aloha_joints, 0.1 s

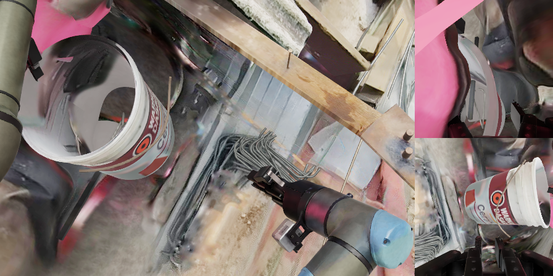R joints 78 -97 120 -113 -43 -4, 466 31 359, 15 73 -67, 4 67 74, 21. L joints 125 -57 64 -71 -101 38, 438 621 288, -26 -40 -88, -6 92 -40, 63. Camera 189 -23 1242, 32 19 -93, 52 -85 0
[2.184, -0.987, 1.121, -1.248, -1.758, 0.659, 0.72, 1.367, -1.701, 2.094, -1.978, -0.743, -0.076, 0.24]

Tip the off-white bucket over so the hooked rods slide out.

[2.183, -0.992, 1.139, -1.261, -1.759, 0.658, 0.71, 1.367, -1.701, 2.094, -1.978, -0.743, -0.076, 0.23]
